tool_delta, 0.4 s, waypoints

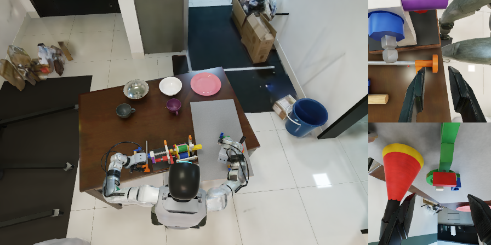R 255 1136 538, 18 87 46, -93 1 36, 72. L -225 1163 400, 63 78 0, 9 -7 -99, 31. Camera 1235, 0 86 51, 100 0 0

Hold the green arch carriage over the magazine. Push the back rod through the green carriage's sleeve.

R499500505500499501501 L498500507501500499501
